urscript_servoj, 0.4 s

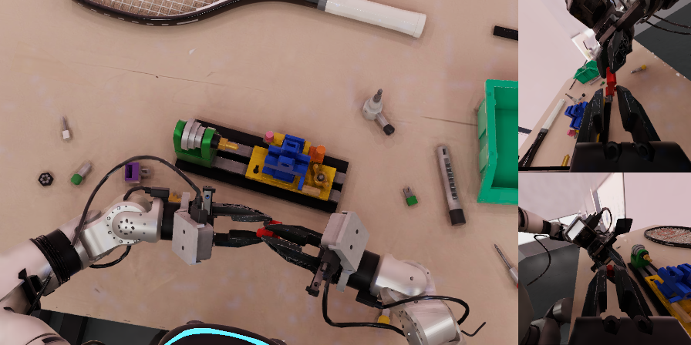R joints -18 -48 18 -25 54 23 42, 227 -4 151, 17 98 -8, 96 -18 -21, 10. L joints -34 61 -52 -5 -27 -33 -29, 237 11 127, 16 -98 -9, -86 -9 -50, 18. Camera 81 -19 936, 27 6 -96, 22 -98 0
servoj([-0.3154, -0.8312, 0.3083, -0.4340, 0.9469, 0.4081, 0.7255]) # right
rq_move(223) # right
servoj([-0.5945, 1.0567, -0.9015, -0.0930, -0.4733, -0.5788, -0.5000]) # left
rq_move(200) # left

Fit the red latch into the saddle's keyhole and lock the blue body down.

rq_move(255) # right
servoj([-0.5500, 1.1277, -0.8799, -0.0621, -0.5224, -0.6774, -0.5499]) # left
rq_move(199) # left
